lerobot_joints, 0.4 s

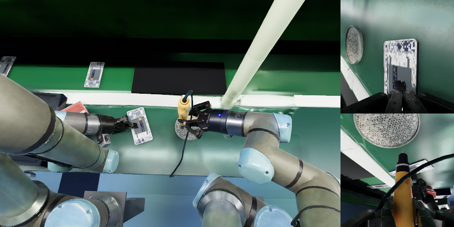R joints 61 -118 153 -110 -31 -107, 334 -32 192, 30 81 -50, -94 34 0, 31. L joints 82 -66 156 -206 -129 -37, 346 173 57, 24 -67 -70, -24 66 -71, 0. Camera 77 2 783, 41 2 -91, 3 -100 -1
{"right_j1.pos": 60.6, "right_j2.pos": -118.2, "right_j3.pos": 153.3, "right_j4.pos": -110.2, "right_j5.pos": -31.0, "right_j6.pos": -107.0, "right_grip.pos": 35, "left_j1.pos": 81.5, "left_j2.pos": -65.9, "left_j3.pos": 155.6, "left_j4.pos": -206.3, "left_j5.pos": -129.0, "left_j6.pos": -37.3, "left_grip.pos": 0}

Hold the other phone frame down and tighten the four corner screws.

{"right_j1.pos": 60.6, "right_j2.pos": -118.1, "right_j3.pos": 153.3, "right_j4.pos": -110.2, "right_j5.pos": -31.1, "right_j6.pos": -107.0, "right_grip.pos": 0, "left_j1.pos": 81.5, "left_j2.pos": -65.9, "left_j3.pos": 155.6, "left_j4.pos": -206.3, "left_j5.pos": -129.0, "left_j6.pos": -37.3, "left_grip.pos": 0}
